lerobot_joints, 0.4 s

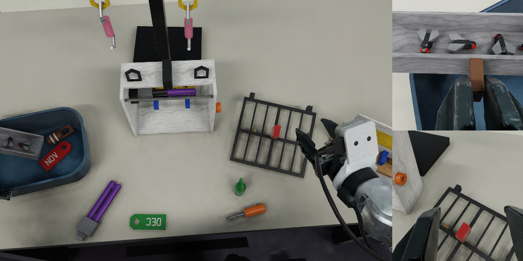R joints -54 -113 84 -37 92 -22 -10, 293 -203 183, 89 29 -36, 30 -95 0, 43. L joints 8 69 12 3 -43 19 -15, 307 368 100, 86 4 -51, -15 -93 -33, 8. Camera 64 3 709, 41 -2 -91, -6 -100 0
{"right_j1.pos": -53.5, "right_j2.pos": -113.1, "right_j3.pos": 83.7, "right_j4.pos": -37.1, "right_j5.pos": 92.1, "right_j6.pos": -22.4, "right_j7.pos": -9.7, "right_grip.pos": 54, "left_j1.pos": 7.7, "left_j2.pos": 69.3, "left_j3.pos": 12.4, "left_j4.pos": 3.5, "left_j5.pos": -43.2, "left_j6.pos": 19.3, "left_j7.pos": -15.3, "left_grip.pos": 10}

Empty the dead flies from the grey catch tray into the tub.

{"right_j1.pos": -53.5, "right_j2.pos": -113.1, "right_j3.pos": 83.7, "right_j4.pos": -37.1, "right_j5.pos": 92.1, "right_j6.pos": -22.4, "right_j7.pos": -9.7, "right_grip.pos": 54, "left_j1.pos": 10.6, "left_j2.pos": 73.2, "left_j3.pos": 7.9, "left_j4.pos": -6.7, "left_j5.pos": -32.1, "left_j6.pos": 22.2, "left_j7.pos": -0.7, "left_grip.pos": 0}
